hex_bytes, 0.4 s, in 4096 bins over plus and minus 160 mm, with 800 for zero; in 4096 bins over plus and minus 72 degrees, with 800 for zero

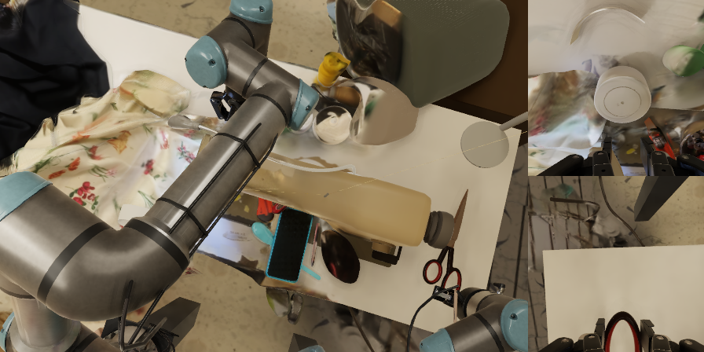R 413 1026 -115, 2 100 4, -94 0 35, 40. L -55 985 258, -11 87 -49, 98 1 -21, 34. Camera 1088, 0 99 15, 100 0 0

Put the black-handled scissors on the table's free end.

8088008C48058007FEFF97FF7FD8728008008009D7
